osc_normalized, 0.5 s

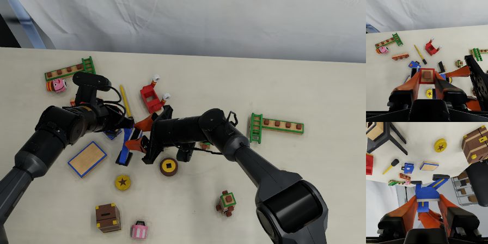R 357 91 175, 11 85 -52, -96 23 18, 49. L 394 154 219, 55 -17 -82, -20 -98 6, 31. Camera -17 -42 989, 46 2 -89, 4 -100 0

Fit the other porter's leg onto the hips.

[-0.005, 0.006, -0.002, 0.000, 0.000, 0.000, 0.88, 0.000, 0.000, 0.000, 0.000, 0.000, 0.000, 1.00]
